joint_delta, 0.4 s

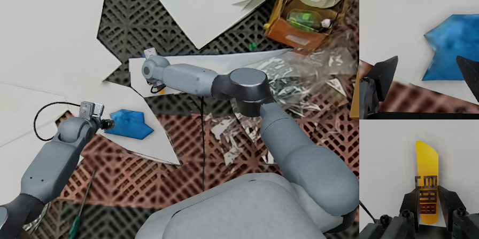R joints -12 86 -56 39 116 -30 45, 551 -42 28, 17 -2 -99, -9 -100 1, 23. L joints 21 -41 51 -80 -66 40 -5, 466 224 80, 25 -17 -95, -56 -83 0, 71. Camera 142 28 1333, 16 -7 -98, -38 -92 0

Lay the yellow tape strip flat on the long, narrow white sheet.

R501499498500498497497522 L498500503500498499499499
